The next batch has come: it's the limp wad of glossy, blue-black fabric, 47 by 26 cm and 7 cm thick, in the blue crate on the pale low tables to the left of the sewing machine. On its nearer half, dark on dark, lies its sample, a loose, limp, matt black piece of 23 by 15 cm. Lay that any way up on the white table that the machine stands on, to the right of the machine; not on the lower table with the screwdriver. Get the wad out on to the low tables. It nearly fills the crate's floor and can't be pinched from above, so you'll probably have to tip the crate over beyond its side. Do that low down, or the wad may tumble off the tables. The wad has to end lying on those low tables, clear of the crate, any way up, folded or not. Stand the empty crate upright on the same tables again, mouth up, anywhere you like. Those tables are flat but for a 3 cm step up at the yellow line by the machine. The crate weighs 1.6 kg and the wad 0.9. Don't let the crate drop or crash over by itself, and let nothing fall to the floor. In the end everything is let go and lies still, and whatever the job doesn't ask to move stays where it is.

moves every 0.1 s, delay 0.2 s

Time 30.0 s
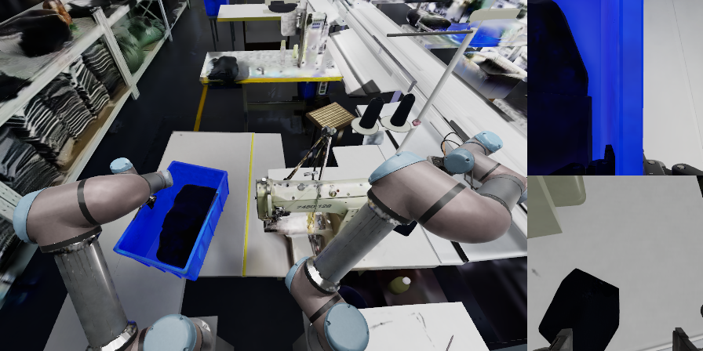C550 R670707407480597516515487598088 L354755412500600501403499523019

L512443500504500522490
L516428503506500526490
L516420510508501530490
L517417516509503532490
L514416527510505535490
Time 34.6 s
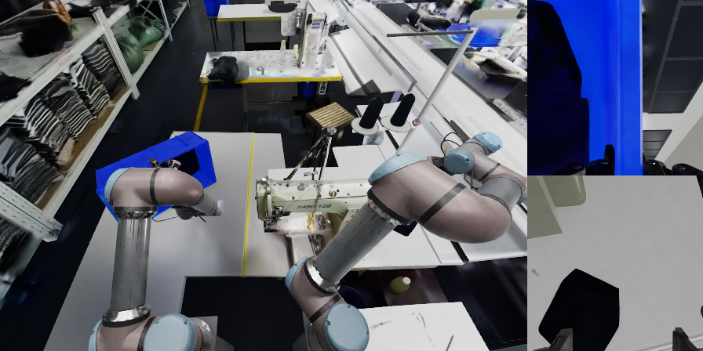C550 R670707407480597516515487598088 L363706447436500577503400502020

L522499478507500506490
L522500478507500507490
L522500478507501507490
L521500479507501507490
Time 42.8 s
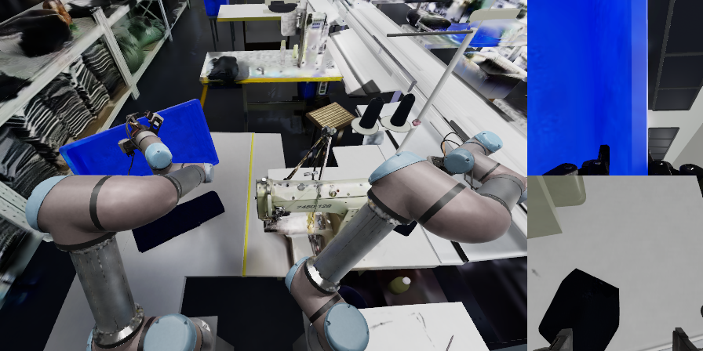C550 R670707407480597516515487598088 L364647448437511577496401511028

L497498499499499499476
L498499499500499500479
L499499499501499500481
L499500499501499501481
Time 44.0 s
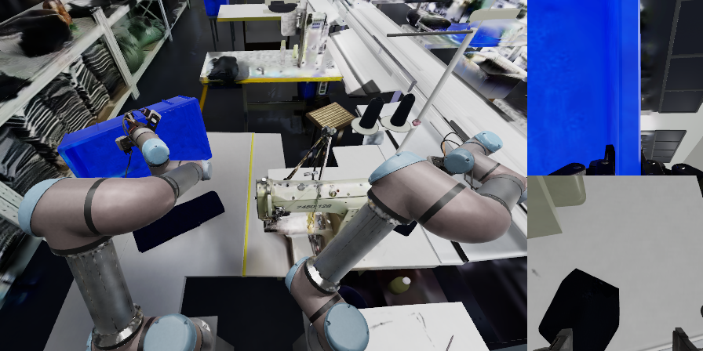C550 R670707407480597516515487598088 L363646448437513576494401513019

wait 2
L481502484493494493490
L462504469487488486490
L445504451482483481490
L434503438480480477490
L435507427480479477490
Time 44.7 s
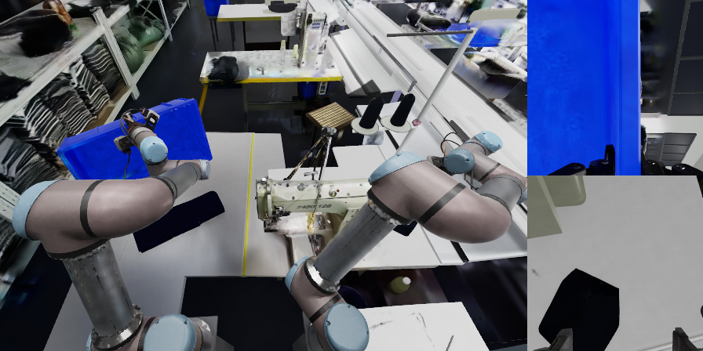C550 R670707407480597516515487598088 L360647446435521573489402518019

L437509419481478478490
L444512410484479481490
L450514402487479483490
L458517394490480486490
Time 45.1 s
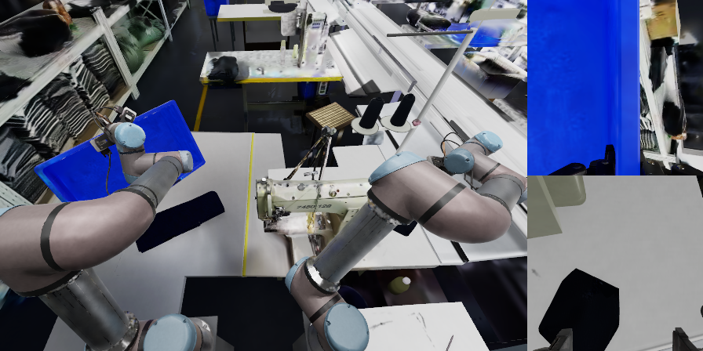C550 R670707407480597516515487598088 L345649430431544557467410530018

L464520389492481488490
L468521385494481490490
L470523384495482491490
L472524383496482491490
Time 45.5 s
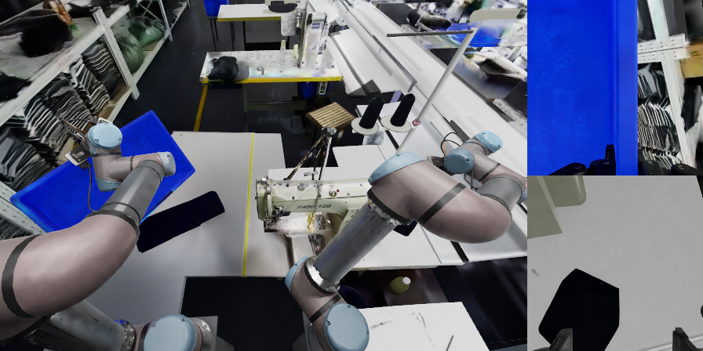C550 R670707407480597516515487598088 L334653406429558540451419531018

L473524382497483491490
L473527383497483491490
L473530384497484491490
L473536387497484490490
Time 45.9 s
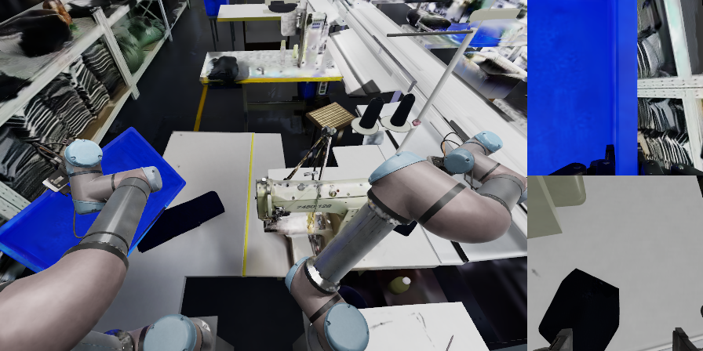C550 R670707407480597516515487598088 L327659378429565527440424526018

L474541390497484489490
L474548393498484488490
L475553395498484487490
L475558397498485487490
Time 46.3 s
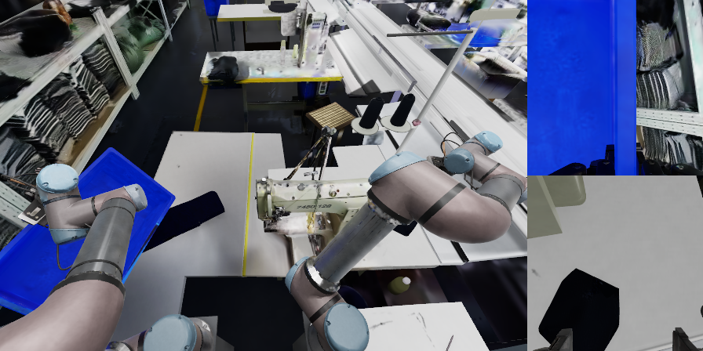C550 R670707407480597516515487598088 L321668351432572516431430519018

L476561398498485486490
L477563399499486486490
L478566399499486486490
L480566400500486486490
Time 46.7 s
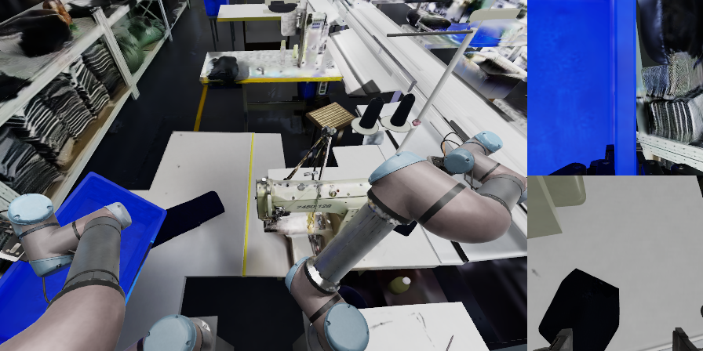C550 R670707407480597516515487598088 L315681326439579506422439511018

L481567400500487486490
L480568405500488486490
L479570410501489485490
L476573421501491484490
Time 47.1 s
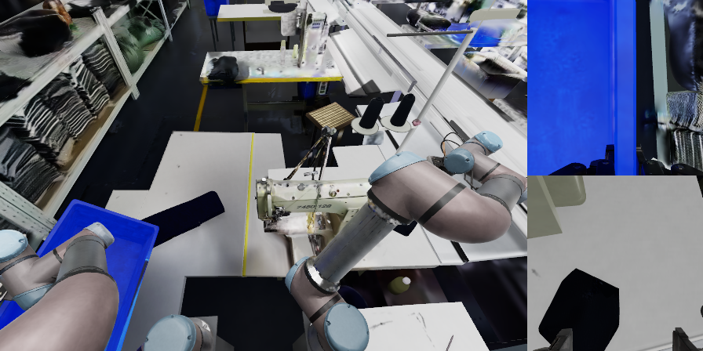C550 R670707407480597516515487598088 L310697302448586499414448501018

L474575430502492482490
L470575444502494481480
L469577454502496480479
L471577464502498479480
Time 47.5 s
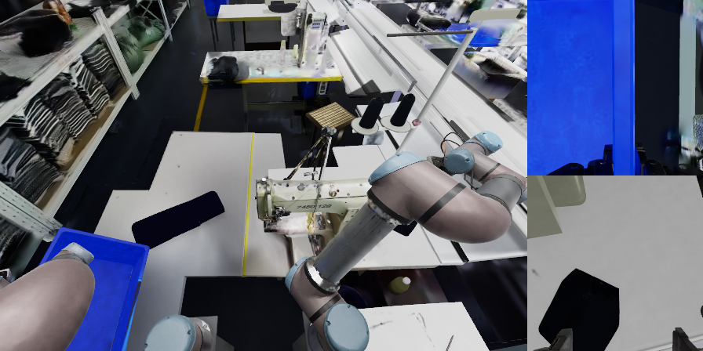C550 R670707407480597516515487598088 L304714282460592496409460494021

L470571473502499480481
L472564481502499481482
L476558485502499482482
L478551490502500484490
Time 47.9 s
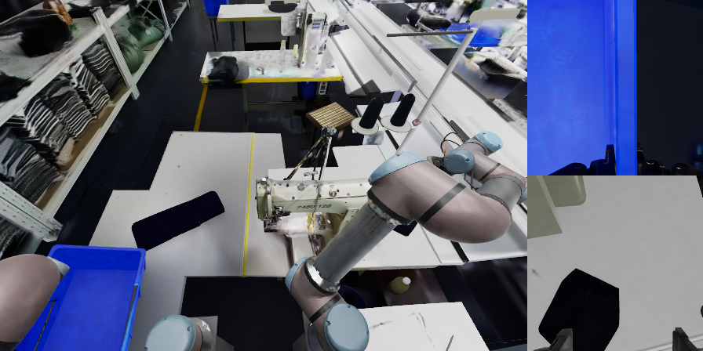C550 R670707407480597516515487598088 L296731273476597497403476491018

L480546492502500485490
L482542494502500486490
L483540495501500487490
L488530496501500490490
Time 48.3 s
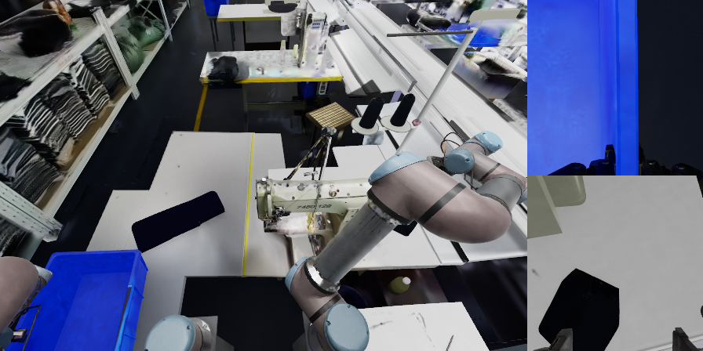C550 R670707407480597516515487598088 L290744271489599499401489490019

L493521497500500493490
L497513498500500496490
L499507498
L500505499
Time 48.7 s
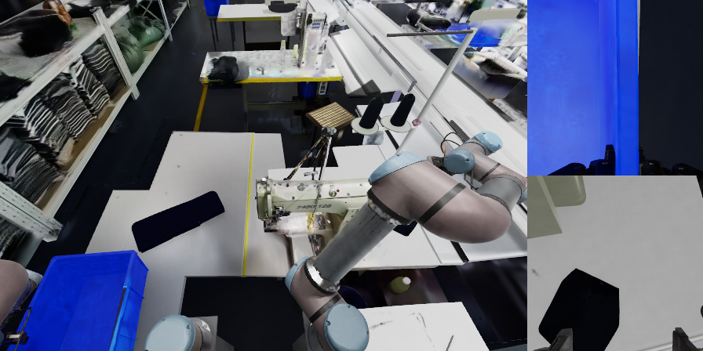C550 R670707407480597516515487598088 L287751270498600500401498490019

L501503499
L501503499
L500500500
hold
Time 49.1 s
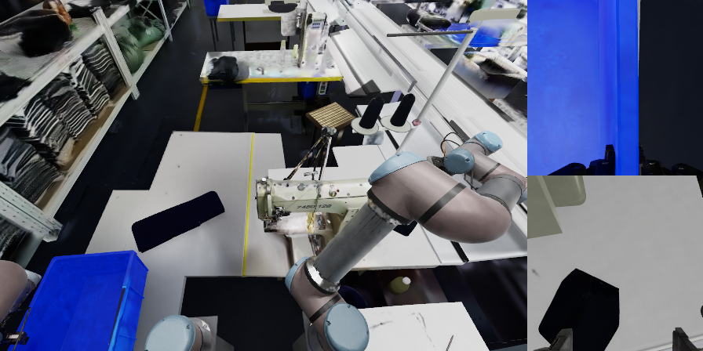C550 R670707407480597516515487598088 L286752270498600500401499490019

hold
hold
hold
hold
hold
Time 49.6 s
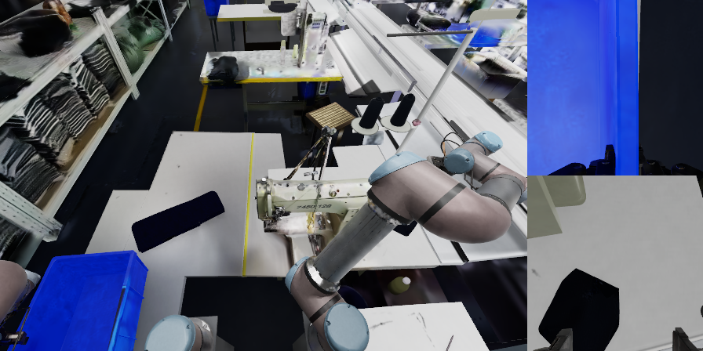C550 R670707407480597516515487598088 L286752270499600500401499490019

L500500500500500501540
L500500500500500501540
L500500500500500501540
L500500500500500501540
L500500500500500500540
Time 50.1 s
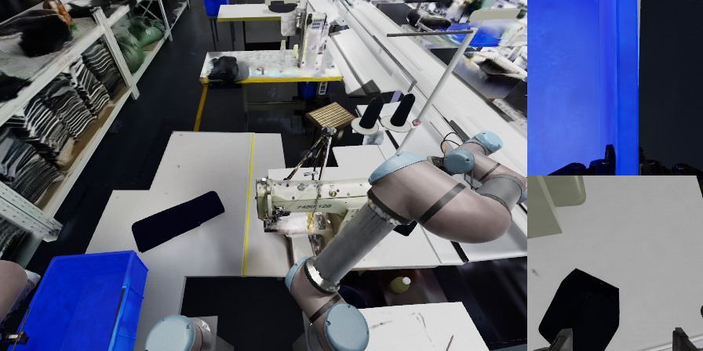C550 R670707407480597516515487598088 L286752270499600500401499490020

L500500500500500500524
L500500500500500500508
hold
hold
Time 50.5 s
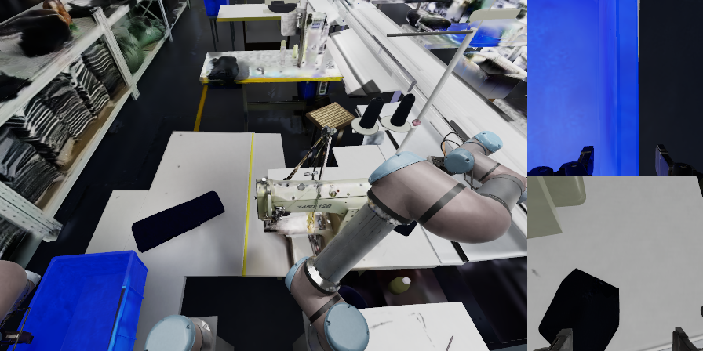C550 R670707407480597516515487598088 L286752270498600500401499490059

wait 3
L500480500
L500460500
L503435500
L505417501
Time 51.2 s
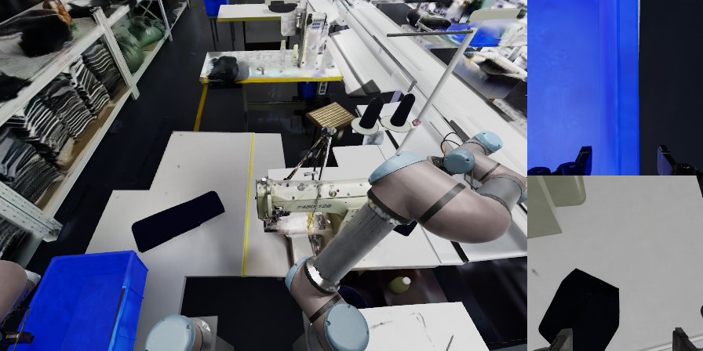C550 R670707407480597516515487598088 L286751270499600500401499490062

L511404501500500500514
L514397501500500500514
L519390502500500500526
L522385502500500501526
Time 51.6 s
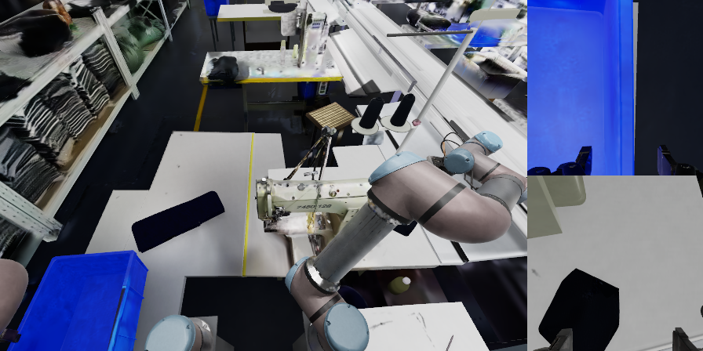C550 R670707407480597516515487598088 L287733270499600500401499490062

L519410501500500501519
L514437501500500501512
L508463501500500501506
L504481501
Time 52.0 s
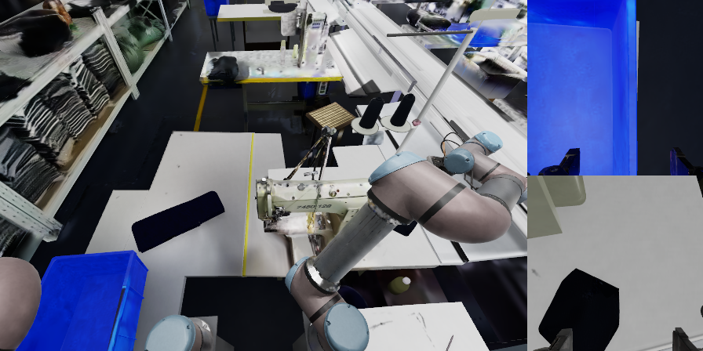C550 R670707407480597516515487598088 L292709270499600500400499490084

L501490501
L500495501
hold
hold
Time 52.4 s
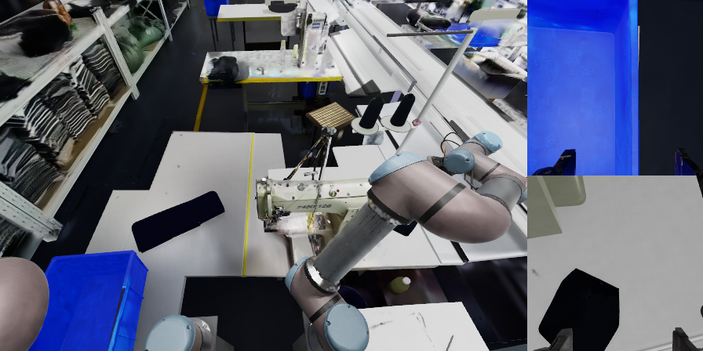C550 R670707407480597516515487598088 L293702270499600500401499490087

L499502500
L499503500
L499503500
L500503499
L500503499
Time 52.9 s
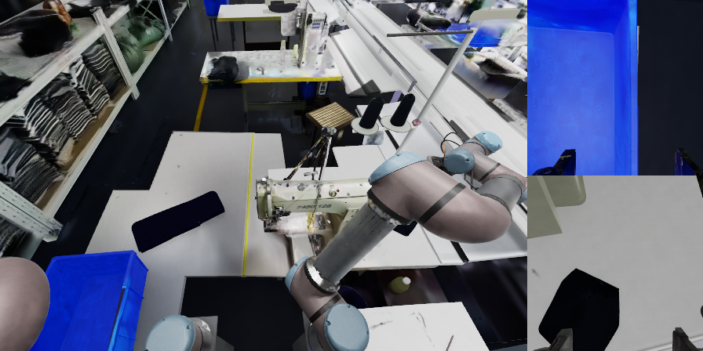C550 R670707407480597516515487598088 L293701270498600500401498490087

L501502499
L501502499
hold
hold
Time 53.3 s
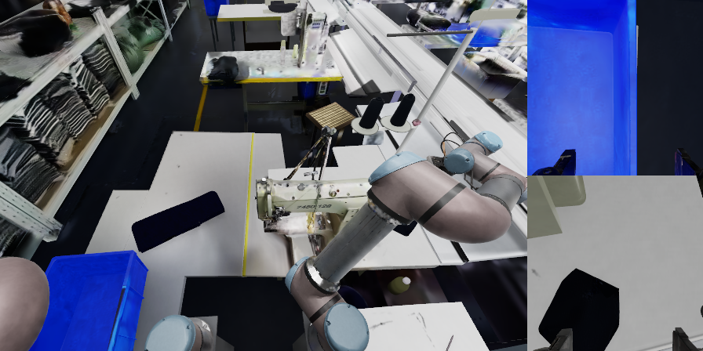C550 R670707407480597516515487598088 L293701270498600500401498490087

hold
hold
hold
hold
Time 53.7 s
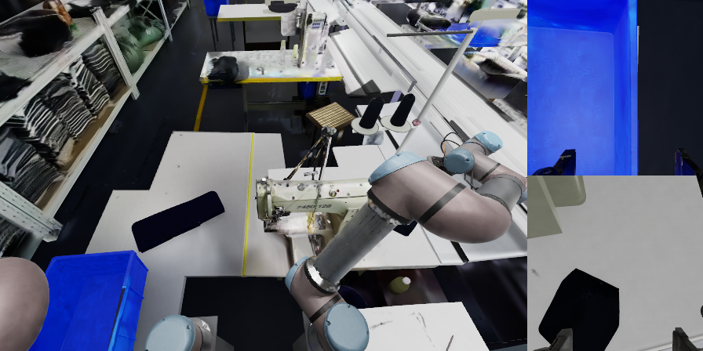C550 R670707407480597516515487598088 L293702270498600500401498490087

hold
hold
hold
hold
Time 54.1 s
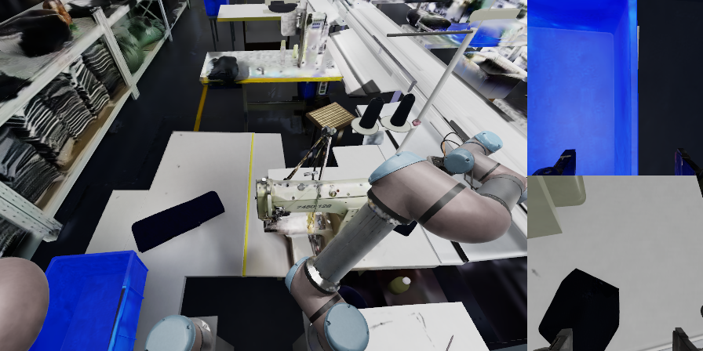C550 R670707407480597516515487598088 L293702270498600500401498490087

hold
hold
hold
hold
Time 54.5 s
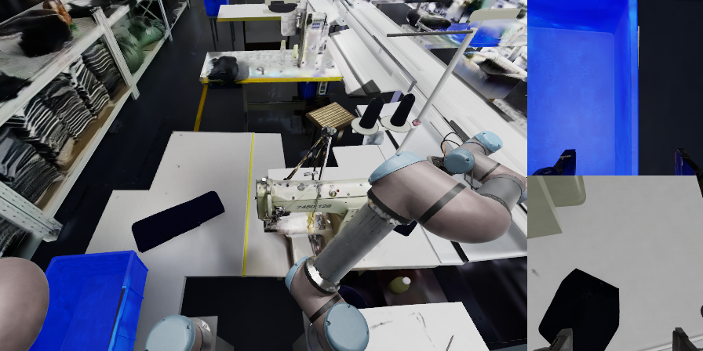C550 R670707407480597516515487598088 L293702270498600500401498490087

hold
hold
hold
hold
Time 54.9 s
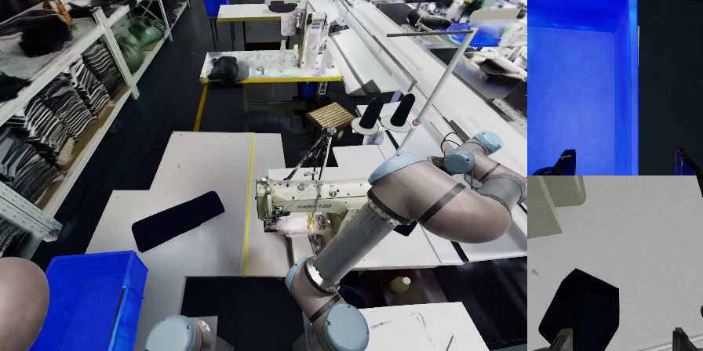C550 R670707407480597516515487598088 L293702270498600500401498490087

done
